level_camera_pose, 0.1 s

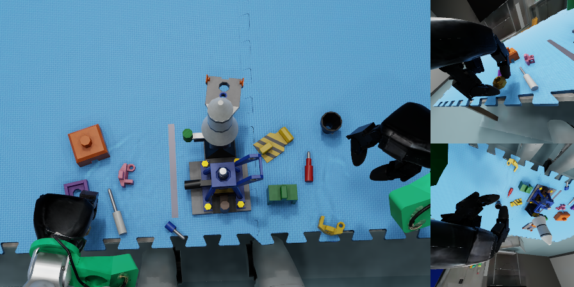R 222 850 224, -33 93 -16, -77 -17 61, 20, tips -2 69 133, -2 96 131, -43 38 56. L -221 996 155, -17 98 6, -36 0 -93, 29, tips 10 -68 133, 8 -102 134, -37 -38 67. Camera 1040, 0 96 29, 100 0 0
R556712306467593484423483561020t500500500i500500500m500500500 L445749289483598506464500407029t500500500i500500500m500500500

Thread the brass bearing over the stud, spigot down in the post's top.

R556713306467593484423483562027 L445747289484599506465500406000
